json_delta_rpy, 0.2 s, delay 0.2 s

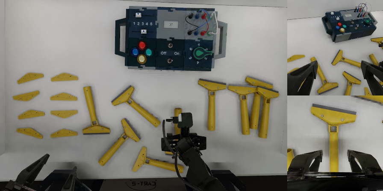R 207 -136 57, 0 1 -100, -1 100 1, 55. L 217 200 359, 75 -36 -56, -35 -93 13, 71. Camera 431 -9 875, -8 1 -100, 0 -100 -1

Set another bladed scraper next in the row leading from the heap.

{"right": {"position": {"x": -0.3, "y": 0.1, "z": -0.5}}, "left": {"grip": 1.00}}
